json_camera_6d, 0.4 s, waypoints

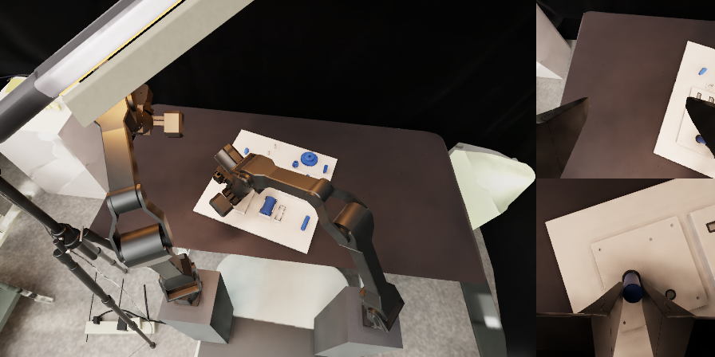R -107 50 915, -34 28 90, 65 -62 44, 13. L -296 -130 760, -3 -2 100, 100 1 3, 86. Camera 848, 3 -56 -83
{"right": {"position": [-0.107, 0.050, 0.915], "rotation": [-0.677, -0.735, -0.025, 0.655, -0.618, 0.435], "gripper": 0.013}, "left": {"position": [-0.296, -0.130, 0.760], "rotation": [0.009, -1.000, -0.024, 1.000, 0.009, 0.026], "gripper": 0.086}}

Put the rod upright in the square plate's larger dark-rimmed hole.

{"right": {"position": [-0.111, 0.048, 0.918], "rotation": [-0.717, -0.690, 0.096, 0.655, -0.621, 0.432], "gripper": 0.000}, "left": {"position": [-0.297, -0.130, 0.760], "rotation": [0.006, -1.000, -0.027, 1.000, 0.005, 0.029], "gripper": 0.086}}
